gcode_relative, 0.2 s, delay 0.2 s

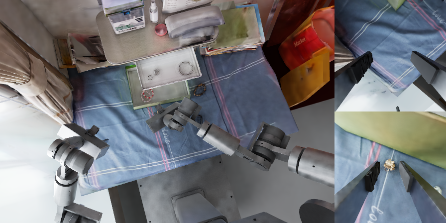R 461 30 26, 40 12 -91, 29 -96 0, 35. L 403 303 172, 17 -20 -97, -74 -67 0, 70. Camera 225 65 1198, 19 -6 -98, -27 -96 0

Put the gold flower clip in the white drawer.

T1 G91 G1 X-0.1 Y0.1 Z-1.7 A0.3 B-0.1 C-0.5 S27.4
T2 G91 G1 X0.0 Y0.0 Z0.0 A0.0 B0.0 C0.0 S69.6
